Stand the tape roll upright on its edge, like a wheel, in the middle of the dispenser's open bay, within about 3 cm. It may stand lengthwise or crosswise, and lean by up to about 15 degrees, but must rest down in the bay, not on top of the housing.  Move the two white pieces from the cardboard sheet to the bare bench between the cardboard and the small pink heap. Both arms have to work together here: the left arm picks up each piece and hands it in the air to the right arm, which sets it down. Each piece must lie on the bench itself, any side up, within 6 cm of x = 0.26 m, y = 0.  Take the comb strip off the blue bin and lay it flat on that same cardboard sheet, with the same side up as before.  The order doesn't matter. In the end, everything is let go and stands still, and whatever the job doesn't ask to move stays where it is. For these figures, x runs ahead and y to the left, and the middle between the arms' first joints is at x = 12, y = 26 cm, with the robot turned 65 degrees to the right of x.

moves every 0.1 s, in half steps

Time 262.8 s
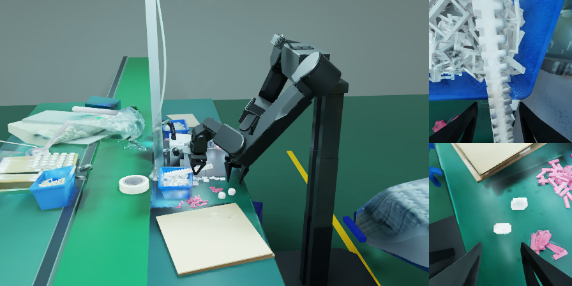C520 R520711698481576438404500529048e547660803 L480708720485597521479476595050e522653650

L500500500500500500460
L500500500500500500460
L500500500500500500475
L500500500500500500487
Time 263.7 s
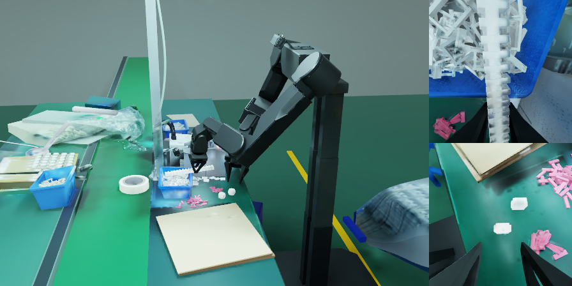C520 R520711698481576438404500529048e547660803 L481708720487597521478477595024e522653649

L495438493
R498488502 L486420484501502506490
R497478506 L475410467501502508490
R496476504 L481432470501502508490
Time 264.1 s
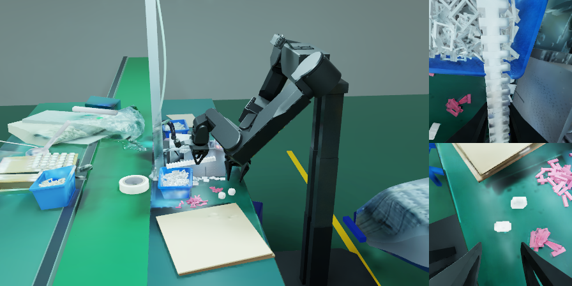C520 R521710699482577438404501529048e547660804 L482696717488597521478477595024e518648645

R491456505 L484454458499502508490
R489434509 L490466443
R483426508 L483470434
R475422507495500506500 L479472433e504488442
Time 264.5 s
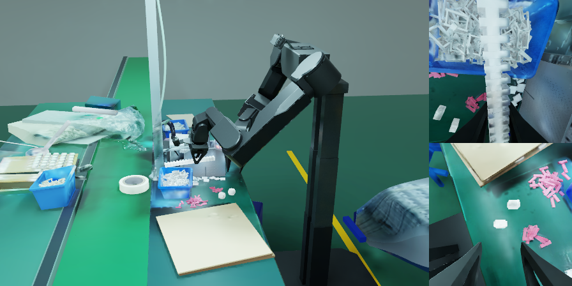C520 R520700702483577439404502529048e546657807 L482693707487597520479478595024e518645636

R477422508498502504500 L486476444e510494447
R473416509497504506500 L488482442
R480440502495502506500 L489486455
R466450500498512504500 L487484448
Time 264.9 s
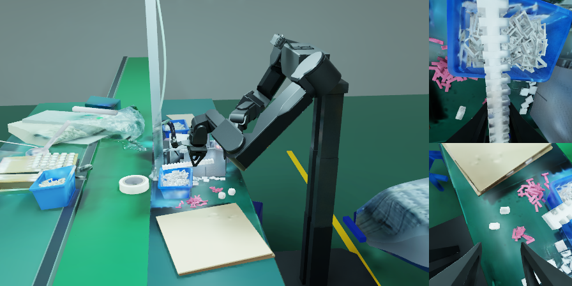C520 R516689704480577440406502533048e544653809 L481691697486597519480478596024e520644627

R451454505502522500500 L490480441
R446446494497520506500 L489480436
R446454482493522505500 L486484424
R446472480496526502500 L487480430
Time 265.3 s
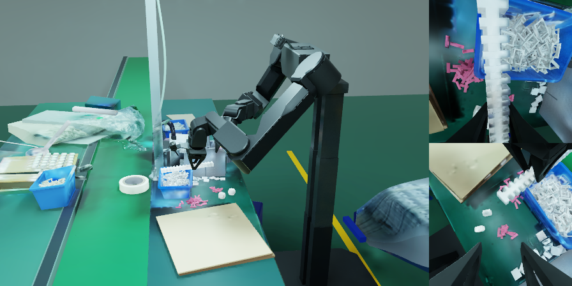C520 R508683707471578445412501548048e542654808 L480690688486597520480478596024e522642619

R450478481498520504500 L488482438
R443482484498522504500 L491488431
R435488491500530502500 L497490431
R441490490500526502500 L501494436
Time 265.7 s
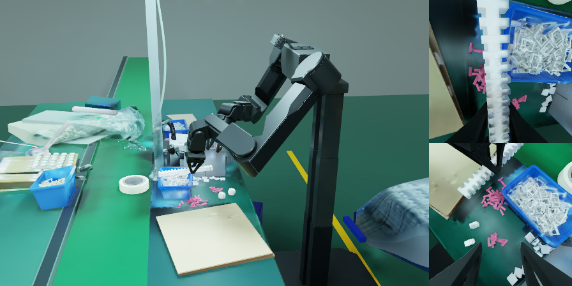C520 R497679705461578451423502564048e540658801 L479689674486597520481478596024e528640607

R443486486500524502500 L507502432498496500490
R435488491502530502500 L513506437498500502490
R441486486500524502500 L512506443
R443488486500524502500 L517514437496496502490
